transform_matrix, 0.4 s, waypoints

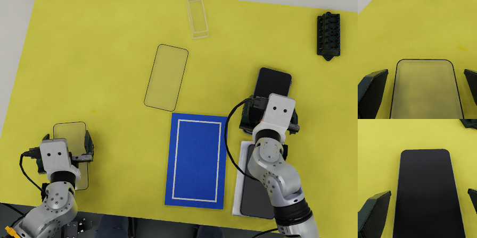R 377 -205 42, 81 -15 -57, -19 -98 -1, 79. L 281 222 26, 86 14 -49, 16 -99 0, 79. Camera 144 -25 976, 20 1 -98, 7 -100 0
right matrix: 0.556 -0.185 0.811 0.377 -0.114 -0.983 -0.146 -0.205 0.823 -0.012 -0.567 0.042; gripper: 0.079
left matrix: 0.481 0.161 0.862 0.281 0.082 -0.987 0.138 0.222 0.873 0.004 -0.488 0.026; gripper: 0.079

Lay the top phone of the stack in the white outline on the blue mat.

right matrix: 0.565 -0.202 0.800 0.403 -0.121 -0.979 -0.162 -0.208 0.817 -0.005 -0.577 0.041; gripper: 0.080
left matrix: 0.482 0.161 0.861 0.281 0.082 -0.987 0.139 0.222 0.872 0.004 -0.489 0.026; gripper: 0.080
